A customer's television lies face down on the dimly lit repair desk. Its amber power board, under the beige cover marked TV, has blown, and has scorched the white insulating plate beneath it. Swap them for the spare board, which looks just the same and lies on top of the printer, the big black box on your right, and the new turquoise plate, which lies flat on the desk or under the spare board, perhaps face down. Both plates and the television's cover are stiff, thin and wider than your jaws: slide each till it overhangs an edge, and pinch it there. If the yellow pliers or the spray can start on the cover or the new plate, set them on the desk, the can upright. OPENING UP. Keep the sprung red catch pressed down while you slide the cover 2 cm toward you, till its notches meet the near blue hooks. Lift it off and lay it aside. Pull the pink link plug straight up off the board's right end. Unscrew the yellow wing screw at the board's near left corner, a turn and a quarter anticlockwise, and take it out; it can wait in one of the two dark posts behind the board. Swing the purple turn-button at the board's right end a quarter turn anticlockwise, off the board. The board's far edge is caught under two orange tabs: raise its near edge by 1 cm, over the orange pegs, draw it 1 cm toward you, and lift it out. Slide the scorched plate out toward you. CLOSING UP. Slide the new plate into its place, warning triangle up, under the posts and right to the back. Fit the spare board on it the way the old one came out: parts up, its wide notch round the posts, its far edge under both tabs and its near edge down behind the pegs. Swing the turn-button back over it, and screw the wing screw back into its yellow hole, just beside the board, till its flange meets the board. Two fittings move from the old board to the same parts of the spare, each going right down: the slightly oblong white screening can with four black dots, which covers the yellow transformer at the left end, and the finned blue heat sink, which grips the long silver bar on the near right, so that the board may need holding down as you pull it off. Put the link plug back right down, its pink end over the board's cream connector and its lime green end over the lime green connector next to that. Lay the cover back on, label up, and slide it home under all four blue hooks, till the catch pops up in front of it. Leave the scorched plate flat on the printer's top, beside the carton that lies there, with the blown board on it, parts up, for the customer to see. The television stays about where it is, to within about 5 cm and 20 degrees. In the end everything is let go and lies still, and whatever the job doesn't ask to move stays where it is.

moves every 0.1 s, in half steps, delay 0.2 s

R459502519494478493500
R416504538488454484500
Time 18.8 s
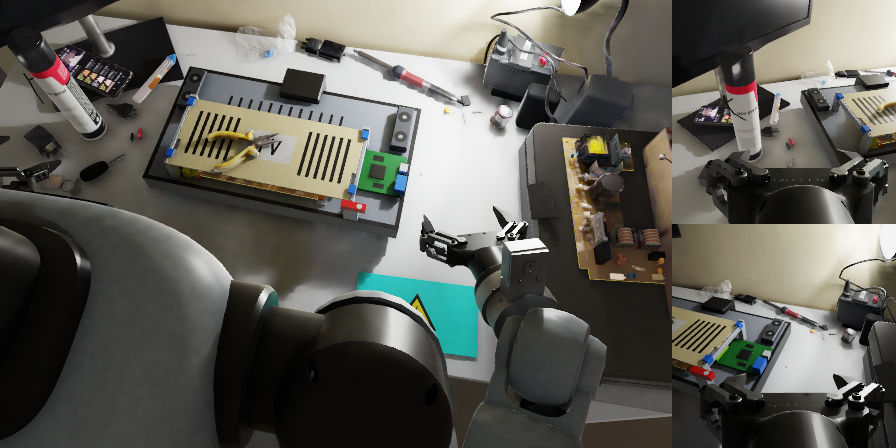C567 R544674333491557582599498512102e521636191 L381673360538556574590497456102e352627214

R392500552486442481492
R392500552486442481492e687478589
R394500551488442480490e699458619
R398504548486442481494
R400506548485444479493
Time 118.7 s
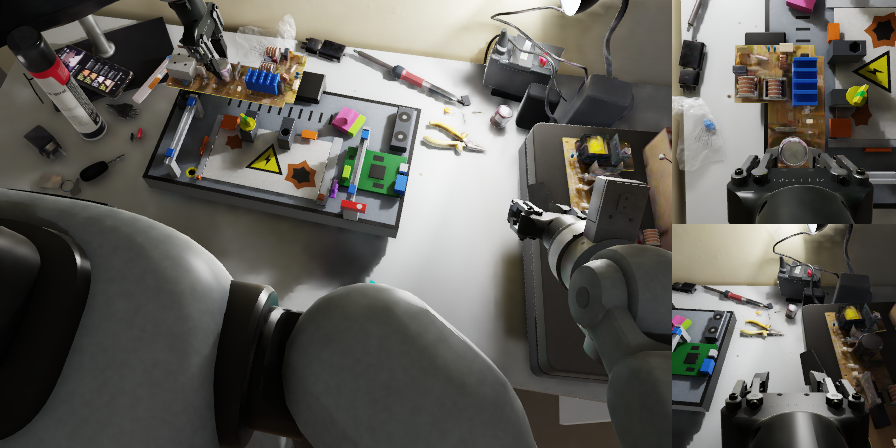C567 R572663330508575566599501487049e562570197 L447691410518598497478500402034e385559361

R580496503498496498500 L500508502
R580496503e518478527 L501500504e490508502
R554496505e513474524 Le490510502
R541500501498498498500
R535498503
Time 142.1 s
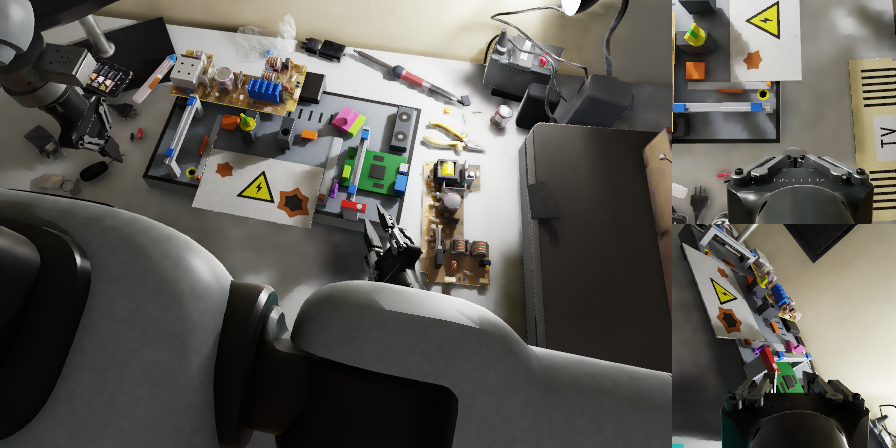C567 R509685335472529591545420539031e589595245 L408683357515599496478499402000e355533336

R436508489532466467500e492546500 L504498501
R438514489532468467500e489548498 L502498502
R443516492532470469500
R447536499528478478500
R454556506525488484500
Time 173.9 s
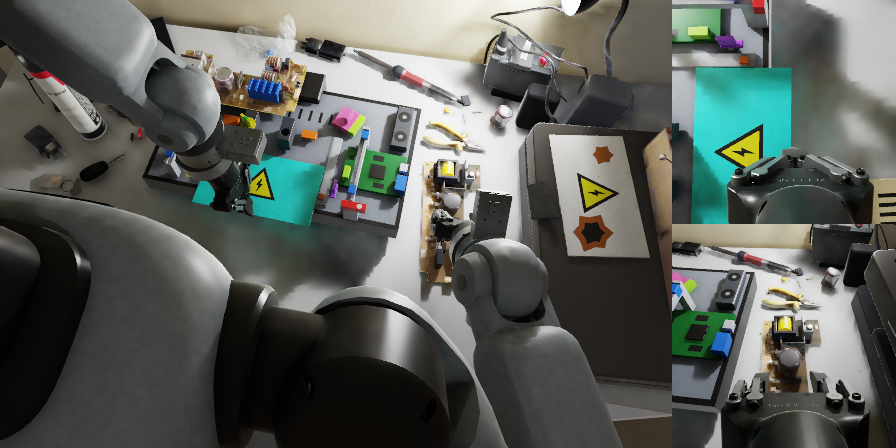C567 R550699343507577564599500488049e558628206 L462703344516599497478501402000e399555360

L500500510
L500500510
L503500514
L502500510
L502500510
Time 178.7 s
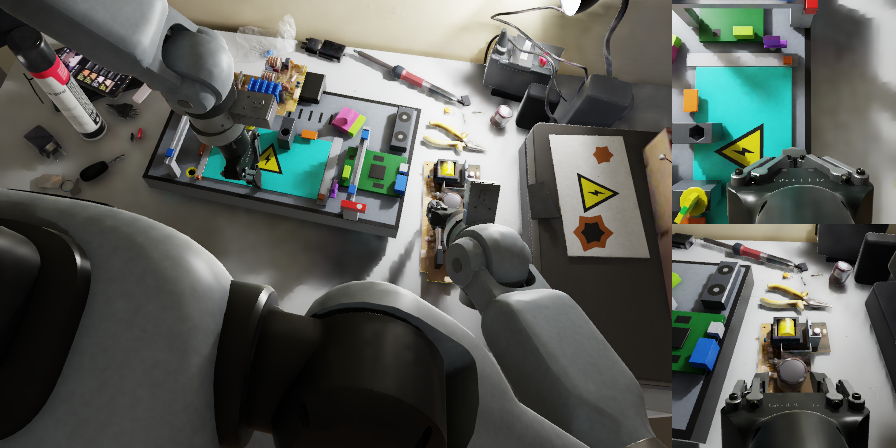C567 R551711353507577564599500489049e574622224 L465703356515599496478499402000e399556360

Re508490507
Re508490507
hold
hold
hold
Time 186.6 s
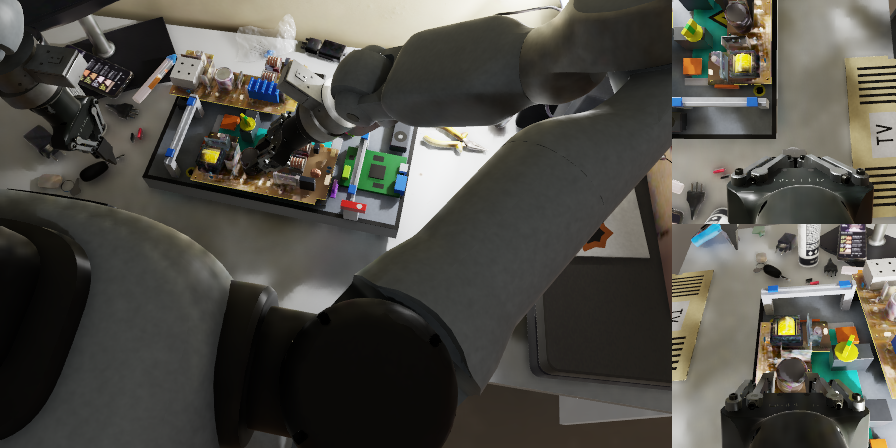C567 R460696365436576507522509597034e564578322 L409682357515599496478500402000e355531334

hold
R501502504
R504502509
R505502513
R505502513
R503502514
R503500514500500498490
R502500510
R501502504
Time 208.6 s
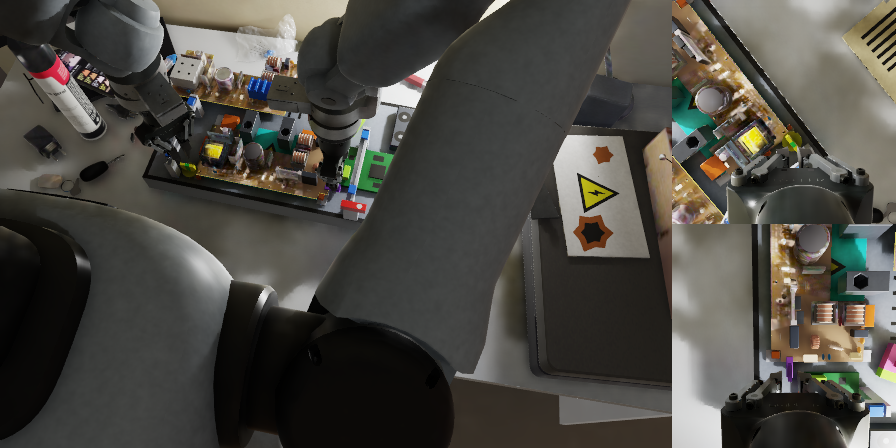C567 R498698355500600500522500598017e538546329 L433693365501600500445501417012e372552355

L502502500500442500507e538464498
L492500512503476503500e532470497
L491502508500494502500
hold
hold
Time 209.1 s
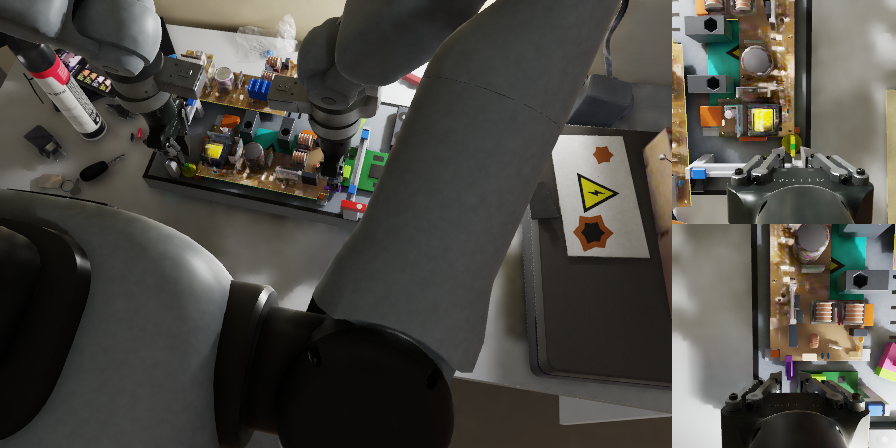C567 R498698355500600500522500597017e537544329 L433693365501600500478500402020e371552356

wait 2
R500480500 L500510500
R500460500 L500518498500502502500
R500448500 L497524497e540490506
R496448499 L500526498e548482504
R499466515500486500500 L497514505502500502495
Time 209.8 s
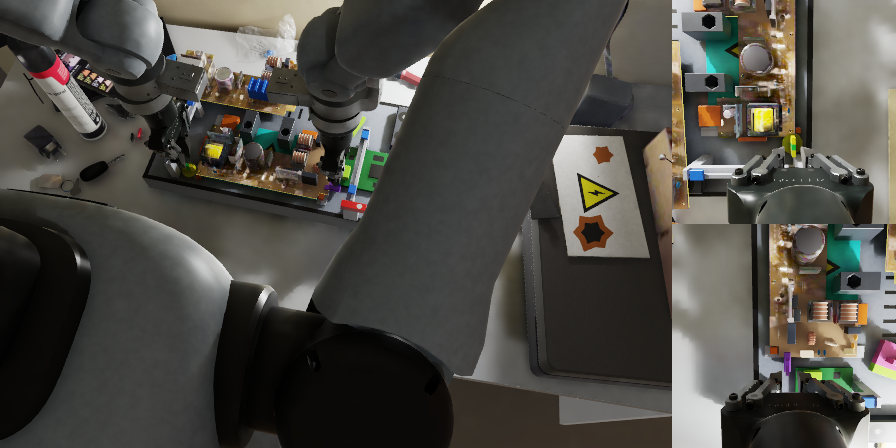C567 R499691355500600500522500597017e536540327 L434697364501600500477500403020e375552356

R503484532500470500500 L497506503500500500495
R509494543502464500500 L500502500500500500492e538472494
R512494545502464500500 L498500500500500500492e549464492
R511494543500464500500e513516505 L497498505502500502493
R512496545500464500500e526524505 L494500501500500502495
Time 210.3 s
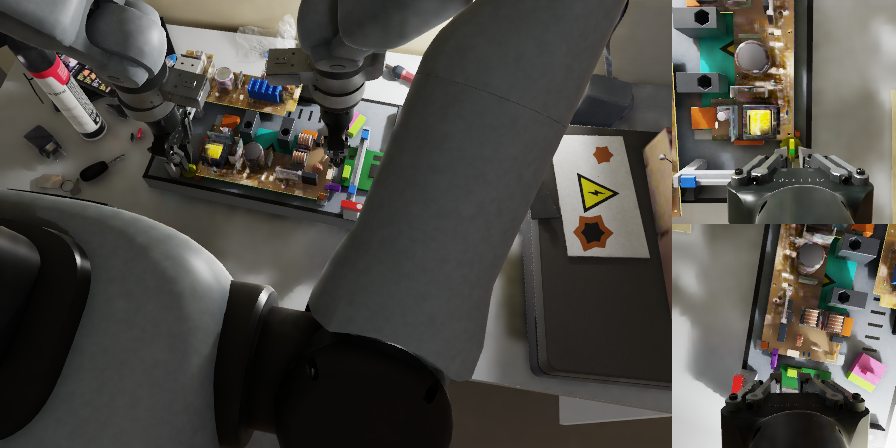C567 R500687363500600500494500600017e534537325 L433698365500600500477501403010e383548356

R505496544500464502500 L503500495500544500495e549472492
R505494544500464500500 L502500500500590500495e559464488
R507494543500464498500e516524509 L498500498500606502495
R511498543500464498500e526532509 L498500498498604500500
R503498542499466504500 L498500500498606500500e509494496
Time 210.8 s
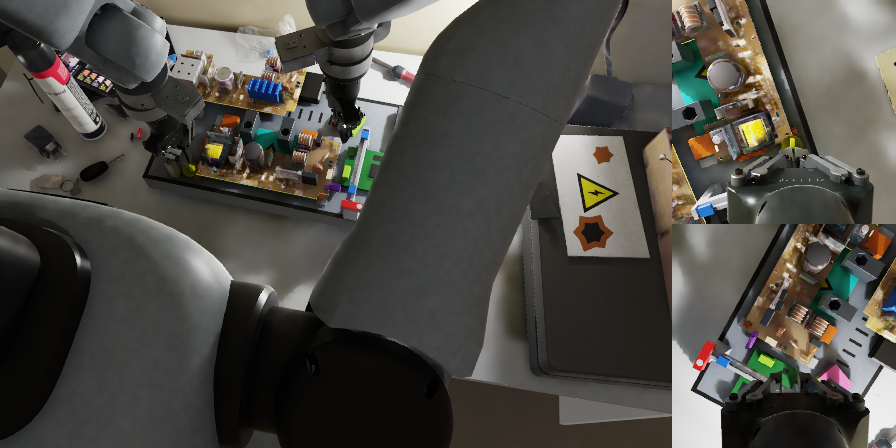C567 R503686373502600500461500592017e535540327 L434698364500600501425501434004e389543355

R505494544500464502500 L498500500500604500506e486504503
R510494545502464500500 L500500500500602500500
R511496543500464498500e518530508 L500500498498604502500
R512498538500468498500e526536509 L500500498498596502500e484506503
R502498536500474502500 L498498498498580500500e459518509
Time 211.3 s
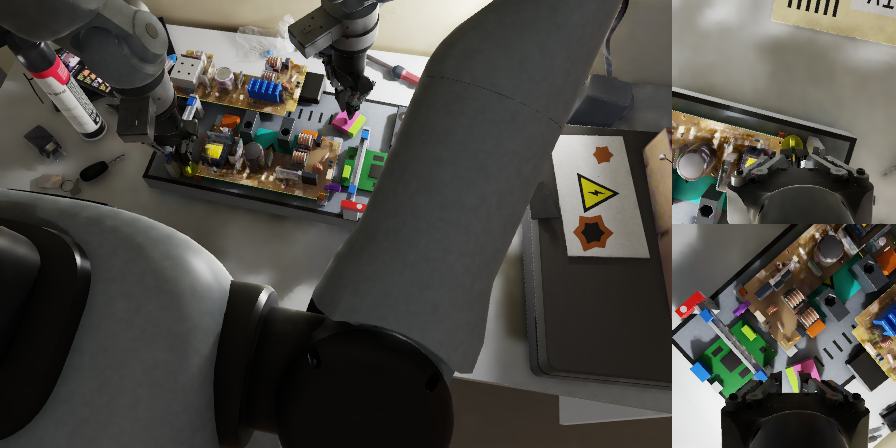C567 R506685384501600500433501574017e537545329 L433698364500600500403500526004e390543354

R502496528500478502500 L500498498498562498500
R501498516500488500500 L500498498498532500500
R501498512500490500500e518522500 L500498498498526502500e486508503
R501500512500488500500e523526501 L498498498498534502500e480512504
R499500515500490502500 L498498498498532500500
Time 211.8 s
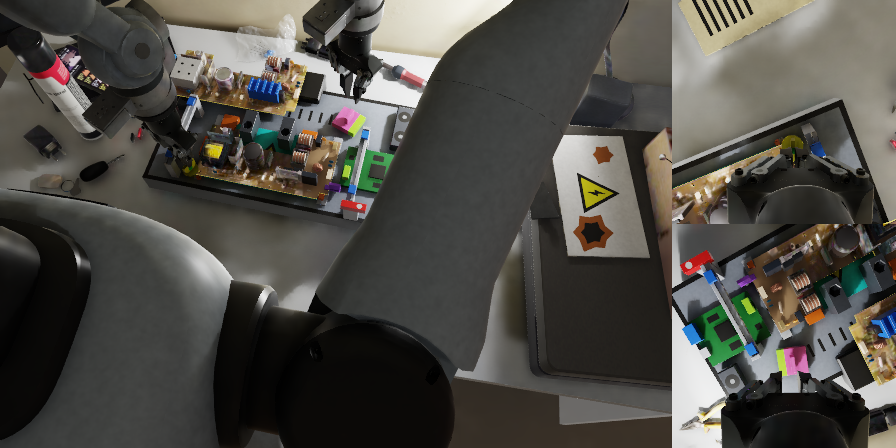C567 R506684389501600500422500563017e540550330 L433698364500600500425500566004e386545355

R501498512500490500500 L498498498498530500500
R501498512500490500500 L497498497498528502500
R501500512500490500500e513518501 L497498497498528502500
R500500510500492500500e516522501 L497498497498524502500
R499500504 L497498497498556502500
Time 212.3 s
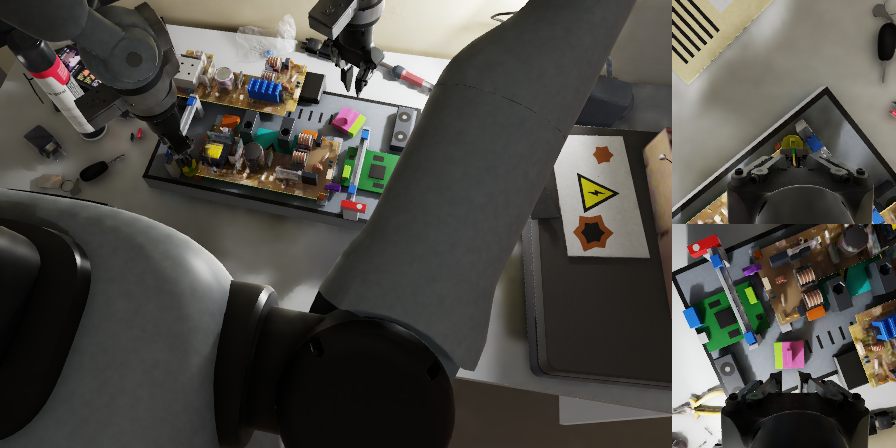C567 R507683392501600501417501556017e541552331 L433698364501600500443500582004e384546355

L497498497498592502500
L497498497498602502500
L497498497499602504500
Re512510498 L498498498501558504500
Re512510498 L498498498500514502500e512494498
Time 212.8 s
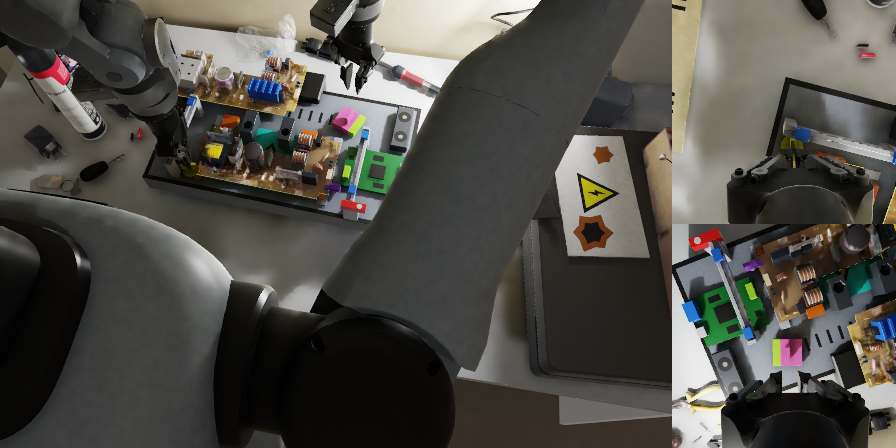C567 R507683393501600500416500555017e543555331 L433699364500600500519500598004e385544355

Le500498500
hold
hold
hold
hold
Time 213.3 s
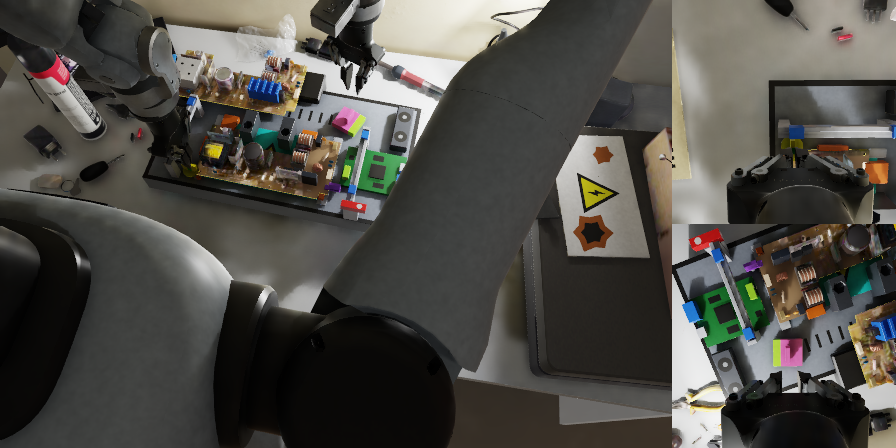C567 R507683393501600500416500555017e544556331 L433699364501600500523500597004e387543354

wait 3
R496530493 L498498498499500504514
R493556487500498500500 L498498498499500504512
R491566477 L490498500499500504509
R492550481e508536509 L484498503e488504501
R496540491e509536506 L491500504e486506503
R495534495
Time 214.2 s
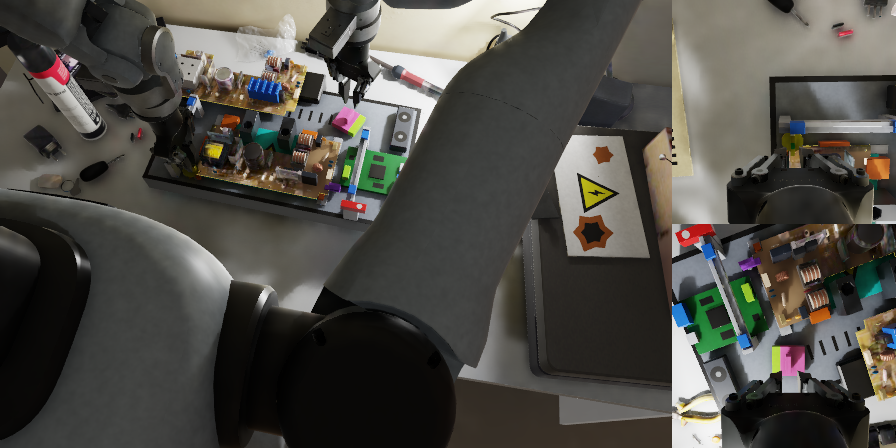C567 R506694390501600501416501554017e544562333 L433698363500600500523500597016e388543354

R498530498
R498518500
R498508500 L498492502
L498486502
Re510510498 L500484502
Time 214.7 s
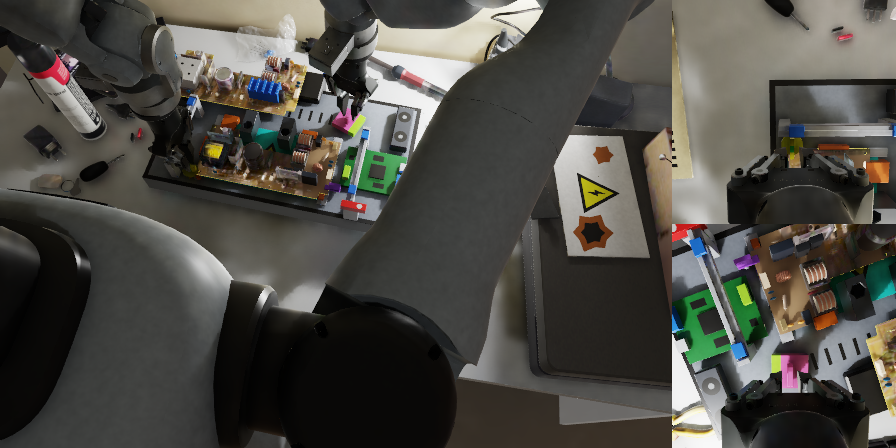C567 R506699390501600500416500554017e545567334 L433698364499600499523501597016e387543354

Re511512496 L500486498
L500488498
L500488500
L500488500
L500492500
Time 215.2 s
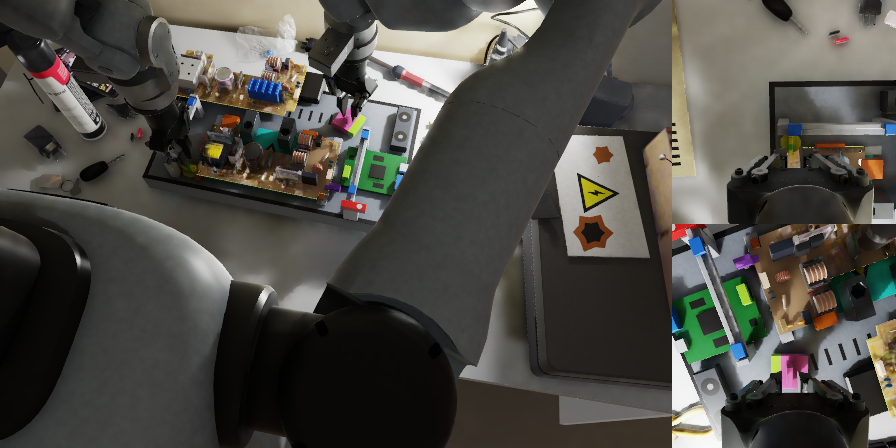C567 R505699390501600500416500554017e546568334 L433694364499600499523501597016e384542353

L500496498500454500500
L500498498500408500500
L499500496500396500495
Re509510496 L501500496500398500495e506500501
Re511510496 L500500498500396500500e522488497
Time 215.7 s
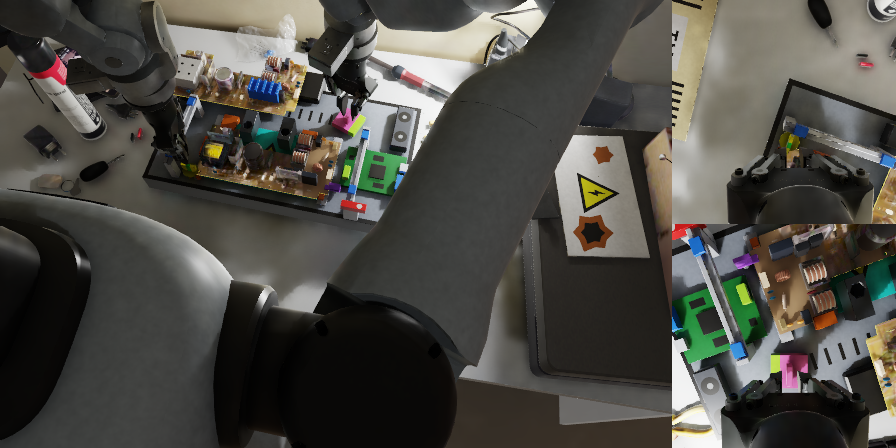C567 R505699390501600500416500554017e546568333 L433694364500600500470500596015e381543353

L497500505502392502500
L495500503500390502500
L498500500500394502500
L500500502502398500500e471526508
L502500500500398500500e459536509
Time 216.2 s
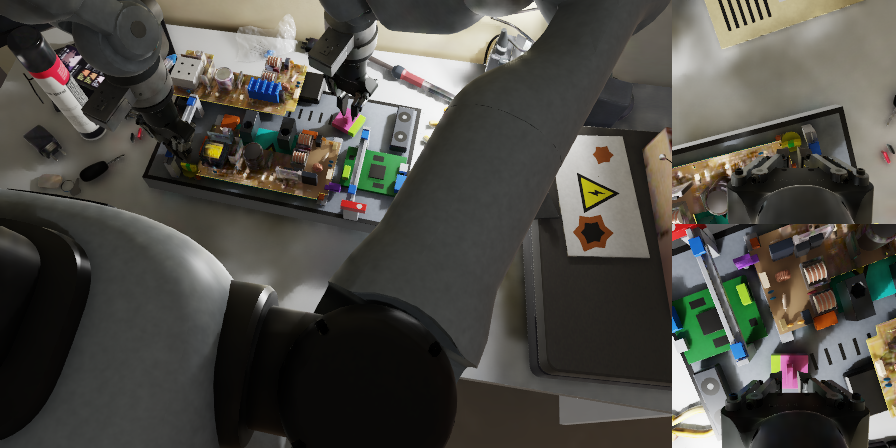C567 R505699390501600500416500554017e547569333 L434694364500600500402500519012e379546354

L501502496498396498500
L504500501502396498500
L500500502502394500500
L504500499500396498500
L506500501500396498509
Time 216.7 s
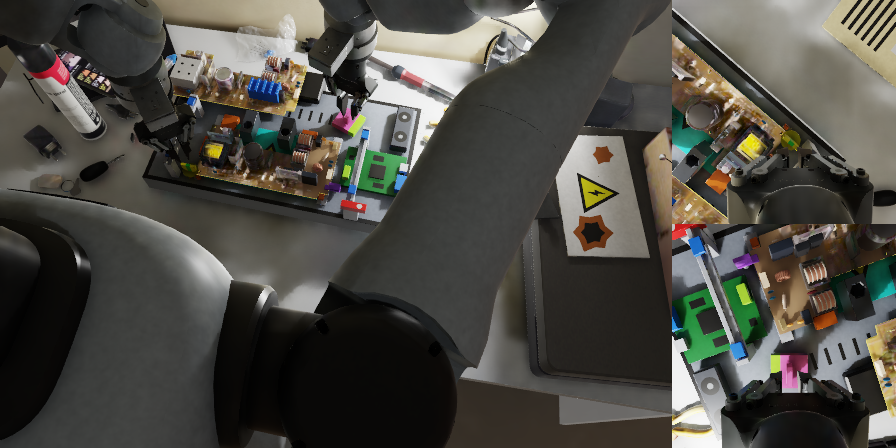C567 R505699390501600500416500554017e548570333 L433694364500600500430500429012e373551356

Re509508496 L505500503502396498509
Re509508496 L503500505502442498506e538460496
L495498513504476501500e526470497
L495500507
hold
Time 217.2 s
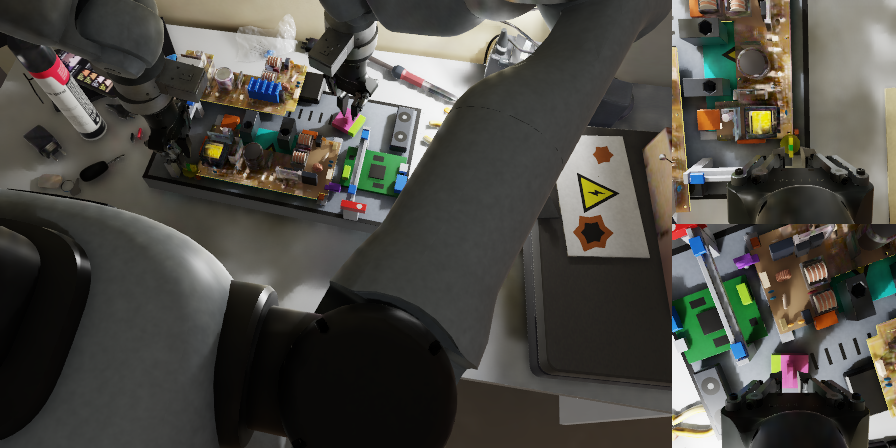C567 R506699390501600500416500554017e548570333 L433694365500600500477500403020e371553356

hold
R500498500500500500482 L502508502
R500498500500500502482 L502514500
R502500500500500500490 L502514498e537482502
R500500498500500500494 L502512500e547472500
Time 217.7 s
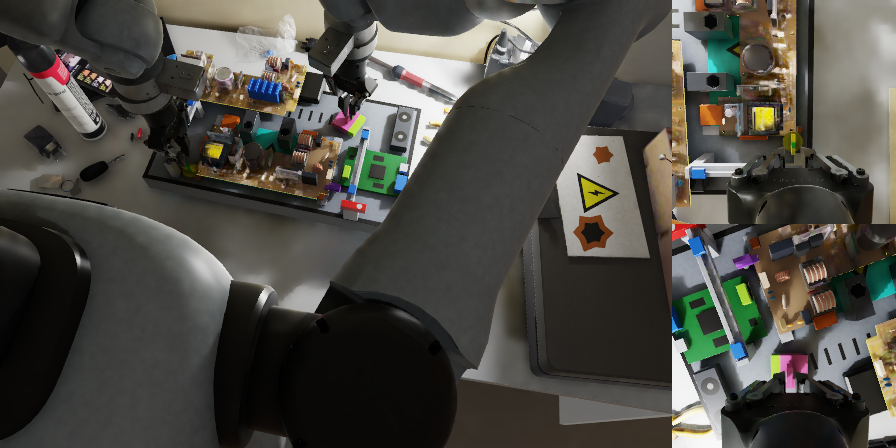C567 R506699390500600501416500554006e548570333 L433695365501600500478500402020e374552356

R498500498498498500494 L499510506
R498500498498498500494 L497512503
L500512500e539484500
L502508500e550472495
L499502504502502502495
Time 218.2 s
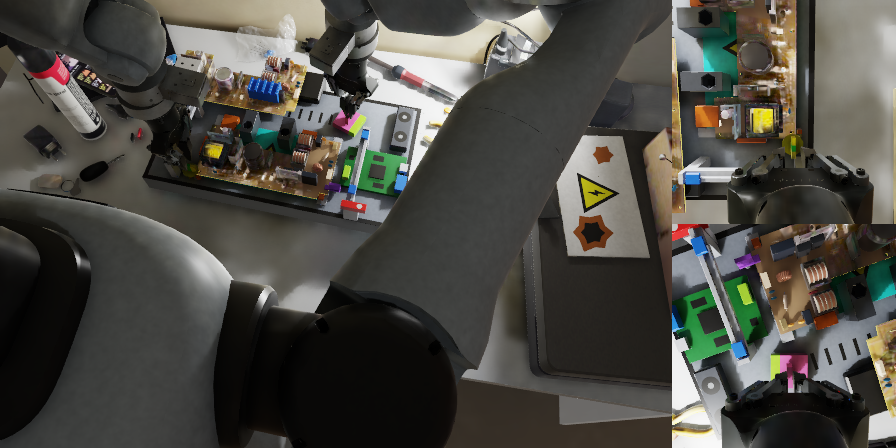C567 R506699390500600500416500554006e549570333 L434698364501600500478500402020e380550356

L497500503500500502495
L500500500500500500492
L500500500500500500493
L500500500500500500494
L500500500500500500495
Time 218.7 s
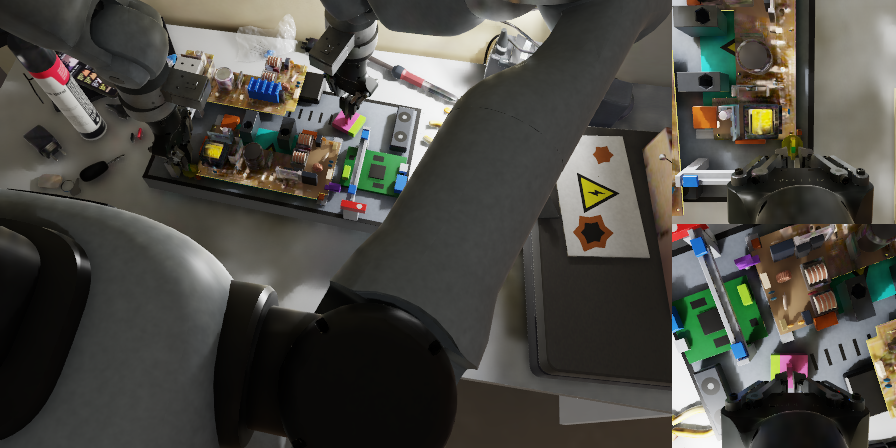C567 R505699390500600500416500554006e549570333 L433698365500600501477501403011e385547356

L500500500500500500495
L500500500500500500495
L500500500500500500495
hold
hold
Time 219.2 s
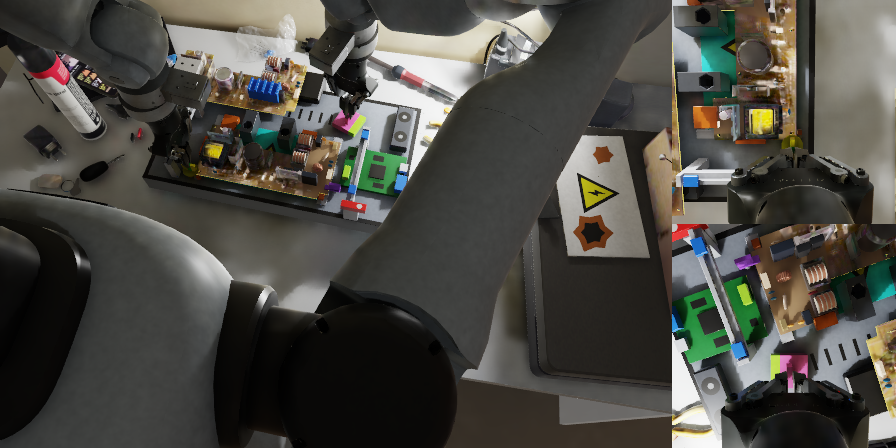C567 R505699390500600500416500554007e549570333 L433698365500600501477501403004e386546356

L500500500500500500506
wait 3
L500500500500542500500
L500500500500584500500
L500500500500600500500
L500500500498598500500e512494498
L500500500500598500500e492504502
L502502500500596500500
L502500500500598500500
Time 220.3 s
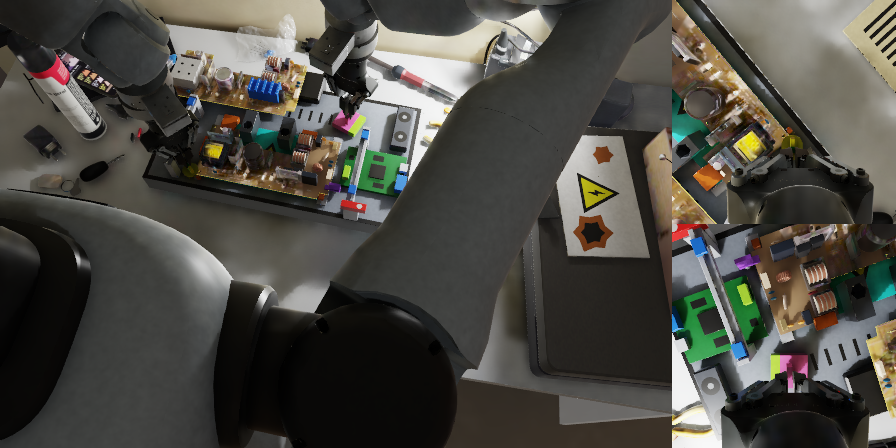C567 R505699390500600500416500554007e549571333 L433699364500600500411500454004e391543355

L502500500500598500500e486506503
L502500500500598500500e463518508
Re507508496 L502500500500596498500
Re507508496 L502500500500598500500
L502502500498596500500e475514505
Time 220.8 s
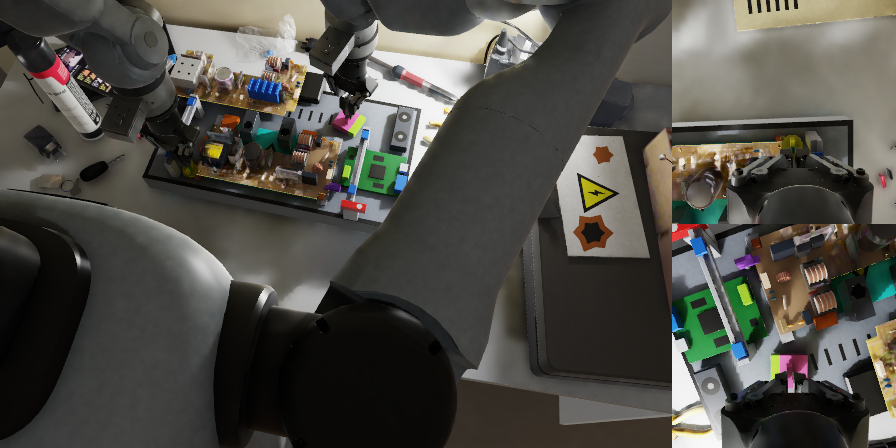C567 R505699390500600500415501553007e549571333 L433699364500600500410500543004e389544355

R504500501 L502502500498598500500e467518507
R504500501 L504502499498596498500
L504500499500554500500
L504500499500512500500
hold
